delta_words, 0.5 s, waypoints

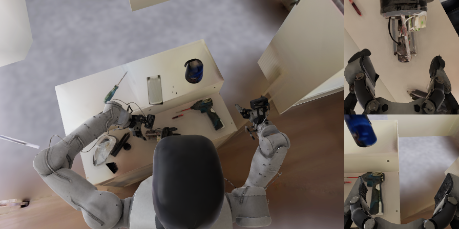R 353 981 401, -28 26 93, 96 -2 29, 120. L -142 1145 298, 58 81 -11, -21 2 -98, 95. Camera 1243, -1 95 32, 100 1 0

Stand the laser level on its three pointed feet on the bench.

L right 18 down 24 near 6 tipaway 0 close 2
